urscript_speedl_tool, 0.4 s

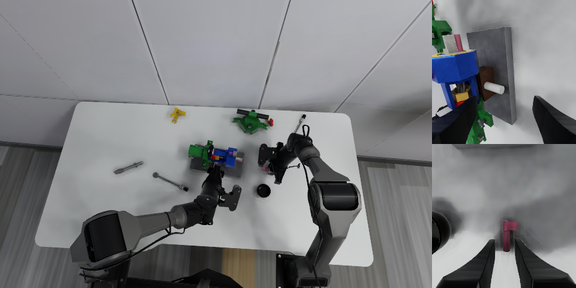R 209 942 280, -21 97 -10, 17 13 98, 23. L -9 873 223, 11 80 58, -24 59 -77, 70. Camera 958, -1 92 38, 100 1 0

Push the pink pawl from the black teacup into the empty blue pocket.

speedl(in_tool([0.001, -0.002, 0.001, 0.01, 0.01, -0.01]), a=5) # right
rq_move(203) # right
speedl(in_tool([0.000, 0.000, 0.000, 0.00, 0.00, 0.00]), a=5) # left
rq_move(75) # left
